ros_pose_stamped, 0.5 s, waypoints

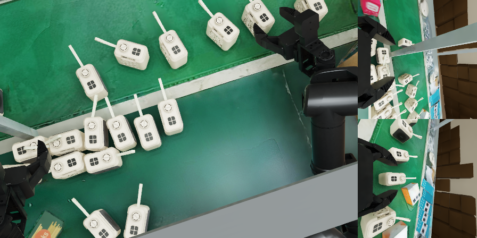R 556 -340 101, 86 14 -49, 16 -99 -1, 78. L 472 347 227, 78 -18 -60, -24 -97 -3, 94. Camera 244 53 1150, 14 -6 -99, -40 -92 0
right_pose: {position: {x: 0.5558, y: -0.3397, z: 0.1006}, orientation: {x: -0.861, y: -0.065, z: -0.502, w: 0.044}}
right_gripper: {position: 0.0778}
left_pose: {position: {x: 0.4722, y: 0.3472, z: 0.2269}, orientation: {x: 0.887, y: -0.117, z: 0.444, w: 0.040}}
left_gripper: {position: 0.0944}

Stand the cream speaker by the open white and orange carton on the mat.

right_pose: {position: {x: 0.5894, y: -0.3368, z: 0.0571}, orientation: {x: -0.862, y: -0.073, z: -0.500, w: 0.043}}
right_gripper: {position: 0.0777}
